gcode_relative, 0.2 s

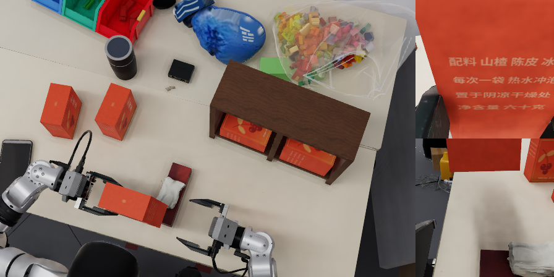R 212 -82 155, 3 99 -11, 100 -2 8, 81. L 200 69 207, -1 -99 -11, -100 2 -9, 49. Camera 42 -174 1392, 28 8 -96, 30 -95 0

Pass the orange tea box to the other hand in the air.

T1 G91 G1 X-6.0 Y-2.3 Z9.9 A4.5 B-0.5 C0.9 S81.8
T2 G91 G1 X-0.9 Y-7.8 Z-8.0 A0.0 B0.0 C0.0 S6.4
